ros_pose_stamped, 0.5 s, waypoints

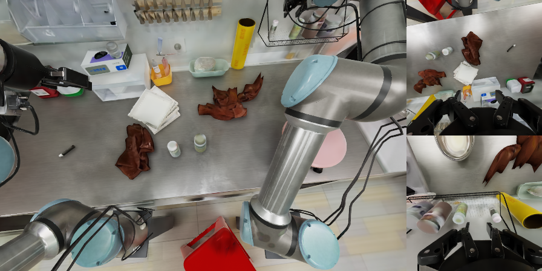R 904 -390 311, 44 -1 -90, -3 100 -2, 48. L 376 357 415, 47 -1 -88, 3 100 1, 87. Camera 77 10 746, 43 1 -90, 1 -100 0
right_pose: {position: {x: 0.9043, y: -0.3901, z: 0.3107}, orientation: {x: -0.019, y: 0.974, z: -0.008, w: 0.225}}
right_gripper: {position: 0.0485}
left_pose: {position: {x: 0.3757, y: 0.3567, z: 0.4154}, orientation: {x: 0.015, y: 0.970, z: 0.000, w: 0.243}}
left_gripper: {position: 0.0875}

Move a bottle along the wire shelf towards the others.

right_pose: {position: {x: 0.9041, y: -0.4526, z: 0.3131}, orientation: {x: 0.156, y: 0.945, z: -0.053, w: 0.284}}
left_pose: {position: {x: 0.3755, y: 0.3565, z: 0.4156}, orientation: {x: 0.016, y: 0.970, z: 0.000, w: 0.243}}
left_gripper: {position: 0.0873}
